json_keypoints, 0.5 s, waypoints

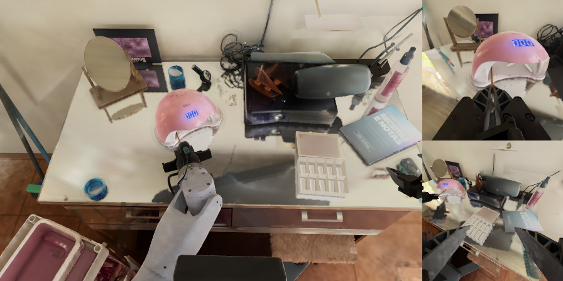R 355 -394 229, 74 30 -59, 39 -92 2, 82. L 514 144 29, 84 33 -44, 37 -93 1, 3. Camera 13 5 860, 53 5 -84, 3 -100 -4
{"right": {"points": [265.9, -431.0, 299.9, 335.1, -347.5, 227.5, 375.4, -441.4, 229.8]}, "left": {"points": [414.1, 104.6, 82.3, 518.5, 133.1, 29.2, 510.1, 154.3, 29.1]}}

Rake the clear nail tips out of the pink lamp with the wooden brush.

{"left": {"points": [403.3, 119.2, 82.9, 510.9, 128.5, 29.7, 507.4, 148.2, 29.6]}}
